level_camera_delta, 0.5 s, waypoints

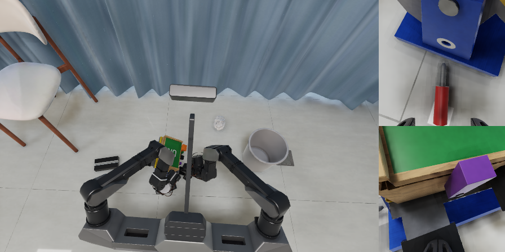R -21 1222 365, -62 73 30, 44 1 90, 0. L -116 1225 256, -4 98 20, 96 -2 28, 51. Camera 1284, 2 87 49, 100 -2 0

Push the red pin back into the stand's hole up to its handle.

R503507496499500498500 L498508495502504502501
